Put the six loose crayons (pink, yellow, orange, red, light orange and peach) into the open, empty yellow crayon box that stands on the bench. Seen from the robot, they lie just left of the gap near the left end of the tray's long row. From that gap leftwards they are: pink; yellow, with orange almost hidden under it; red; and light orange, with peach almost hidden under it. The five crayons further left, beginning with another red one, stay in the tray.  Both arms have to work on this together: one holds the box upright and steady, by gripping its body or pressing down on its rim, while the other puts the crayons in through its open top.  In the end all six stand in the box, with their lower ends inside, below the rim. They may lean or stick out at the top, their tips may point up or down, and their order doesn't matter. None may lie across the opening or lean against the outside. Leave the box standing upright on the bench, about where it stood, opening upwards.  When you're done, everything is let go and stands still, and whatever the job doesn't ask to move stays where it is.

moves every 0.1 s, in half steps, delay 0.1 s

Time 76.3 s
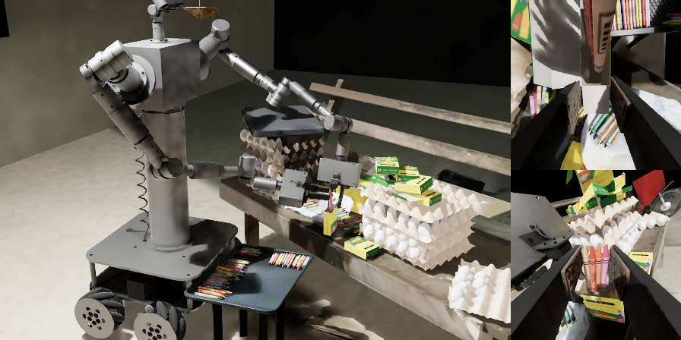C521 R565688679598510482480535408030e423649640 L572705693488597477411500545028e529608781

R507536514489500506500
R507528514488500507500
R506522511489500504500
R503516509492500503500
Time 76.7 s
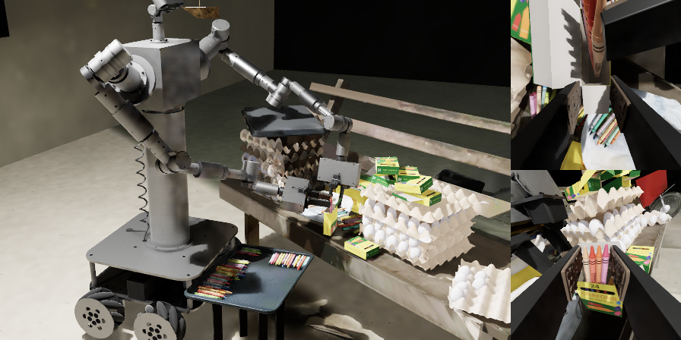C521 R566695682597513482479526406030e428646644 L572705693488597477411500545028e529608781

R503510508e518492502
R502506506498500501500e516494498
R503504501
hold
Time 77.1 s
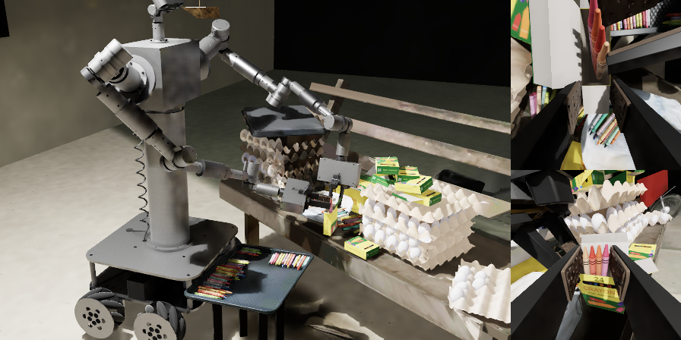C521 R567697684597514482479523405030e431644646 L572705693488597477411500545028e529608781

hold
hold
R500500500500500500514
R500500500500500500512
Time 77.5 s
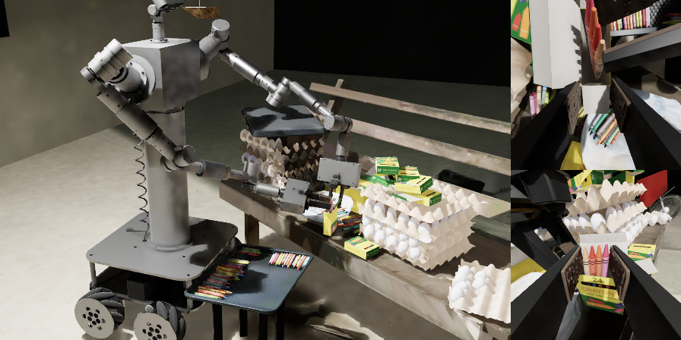C521 R567698684597514482479523405035e431644646 L572705693488597477411500545028e529608781

hold
hold
hold
hold
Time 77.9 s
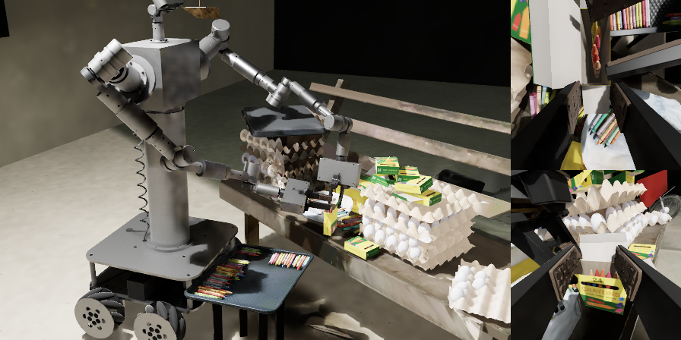C521 R567698684597514482479523405042e431644646 L572705693488597477411500545028e529608781

R480496499 L502506506494500502500
R459494498 L507510512489500504500
R444490497 L507510512489500506500
R435484498 L504510511491500505500
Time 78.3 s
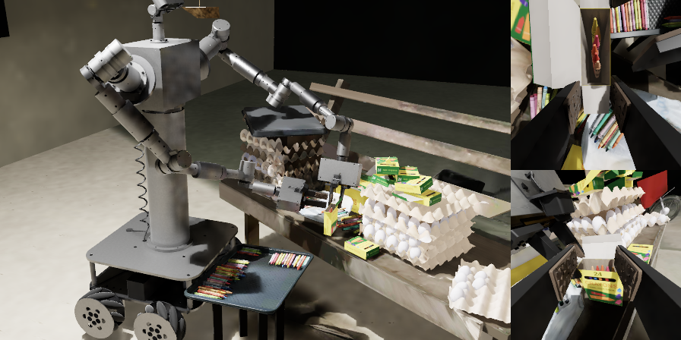C521 R561695685597513482479523405042e426647643 L572706694486595472411500546028e530610784

R437480495 L505506507494500502500
R437478491 L503504503496500501500
R445478490e455516463
R454482491e465512468
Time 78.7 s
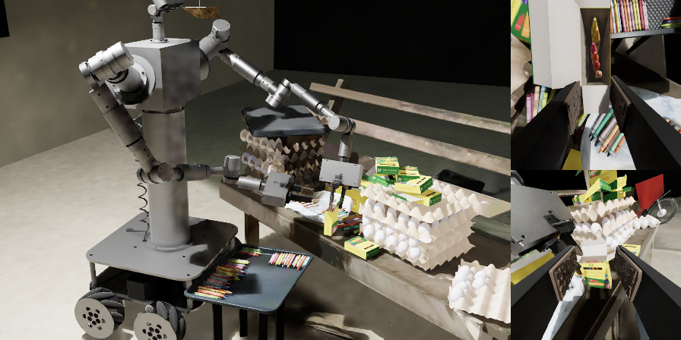C521 R548690684597513482479523405042e413652637 L573707695484594469411501546028e530611786

R476492494 L500500500500500500516
R495498498 L500500500500500500516
L501500502500500500505
hold
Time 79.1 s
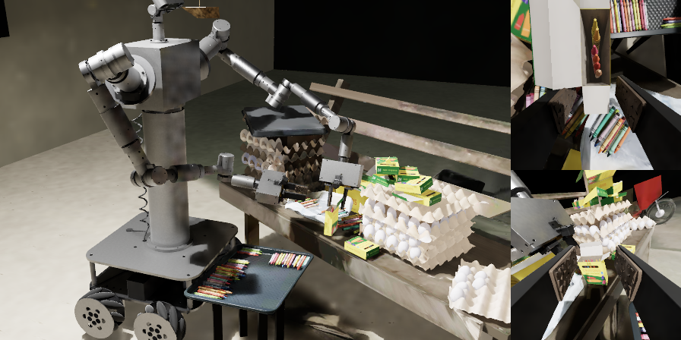C521 R544688683597513482479523405042e409654633 L573707695484594468411501546044e530611786

hold
hold
L499480498
L499462498
L496452499
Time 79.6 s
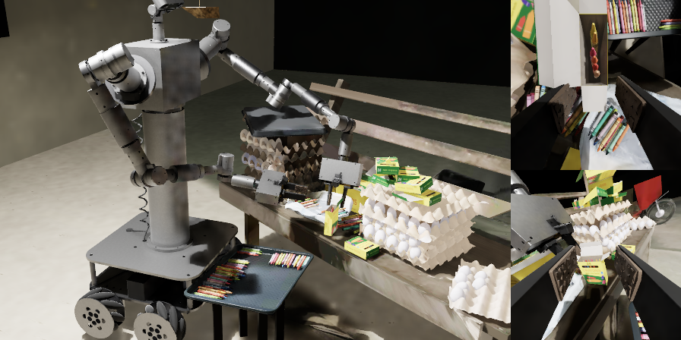C521 R544688683597513482479523405042e409654633 L573705695484593468411500546044e531611788

L491444499
L490448502
L491456503
L496478501
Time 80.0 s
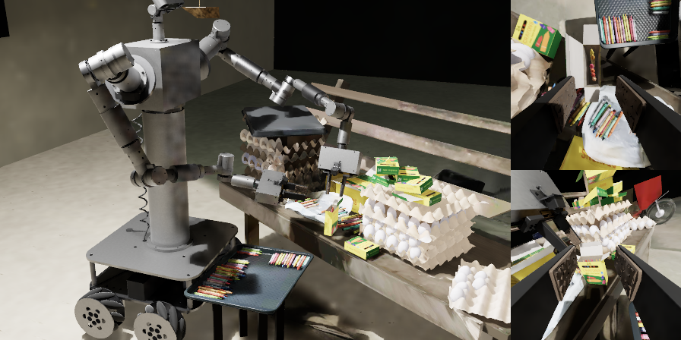C521 R544688683597513482479523405042e409654633 L571693694484593468411500546044e534609793

L500496500
hold
hold
hold
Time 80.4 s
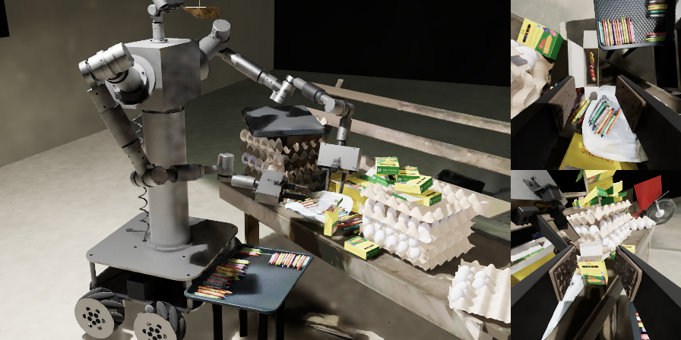C521 R544688683597513482479523405042e409654633 L570691694484593468411501546044e534608794

hold
hold
hold
hold
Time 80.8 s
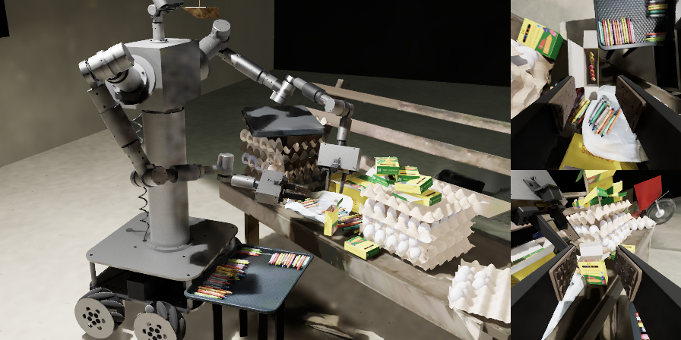C521 R544688683597513482479523405042e409654633 L571691694484593468411501546044e534608794

hold
hold
hold
hold
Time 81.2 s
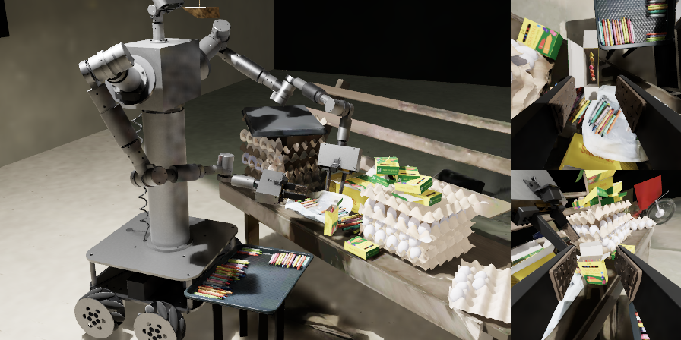C521 R544688683597513482479523405042e409654633 L571691694484593468411501546044e534608794

hold
hold
hold
hold
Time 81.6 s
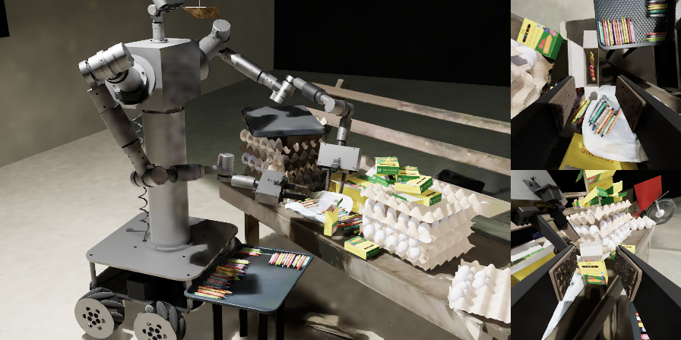C521 R544688683597513482479523405042e409654633 L571691694484593468411501546044e534608794

done
